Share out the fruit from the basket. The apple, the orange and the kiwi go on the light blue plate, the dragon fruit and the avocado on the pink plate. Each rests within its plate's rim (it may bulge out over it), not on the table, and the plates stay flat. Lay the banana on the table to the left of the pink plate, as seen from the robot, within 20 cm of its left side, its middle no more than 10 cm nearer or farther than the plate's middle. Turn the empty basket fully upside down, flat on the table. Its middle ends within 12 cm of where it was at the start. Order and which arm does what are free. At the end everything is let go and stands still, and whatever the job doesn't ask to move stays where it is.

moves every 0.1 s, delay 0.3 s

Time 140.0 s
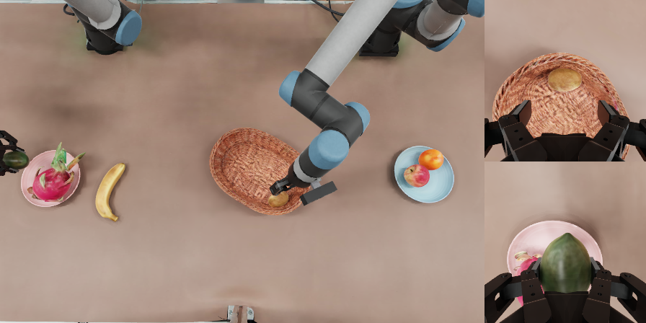C573 R318744322516599498515500599051 L529735300481598492412479457080

hold
R501509500 L499510498500501500505
R502519501 L498520496500502500505
R504533501 L496534494500503500505
R505543500 L494547492500503500505
R506544500 L492555492
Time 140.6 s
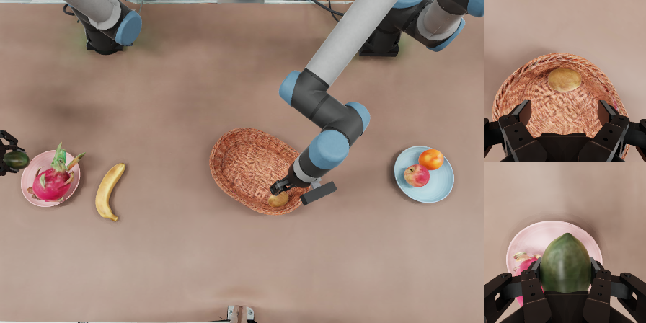C573 R318745322516599498515500599051 L528735300481598491412479457080

R507542500 L491559493
R506536500 L492555495
R506531499 L492549496
R505526499 L493542497
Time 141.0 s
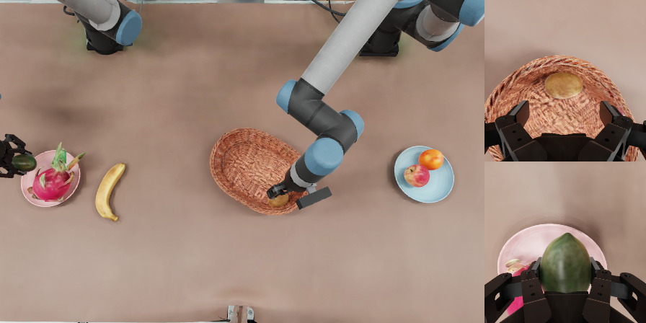C573 R319754322516599498515500599051 L527744298481598492411479460084

R505522499 L494535498
R504516499 L495530499
R503510500 L495526499
R502506500 L496520499
